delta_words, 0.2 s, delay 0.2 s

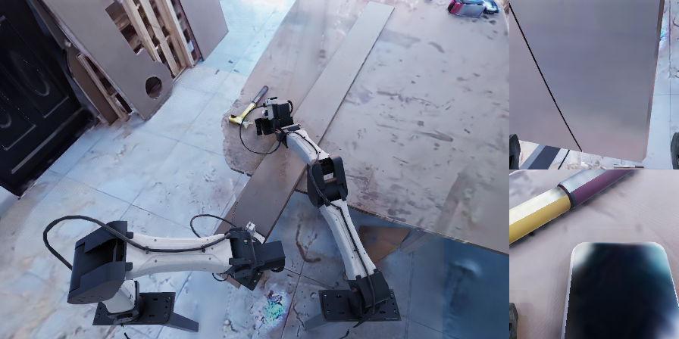R 49 823 793, -28 55 79, 94 0 33, 98. L -63 775 198, -13 96 23, 84 23 -48, 98. Camera 837, -1 83 55, 100 1 0

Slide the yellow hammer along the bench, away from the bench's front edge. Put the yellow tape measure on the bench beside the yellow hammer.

R right 15 up 44 near 18 tipnear 2 cw 4 tipright 1 open 1 L right 2 down 16 near 3 tipnear 2 tipleft 1 open 1
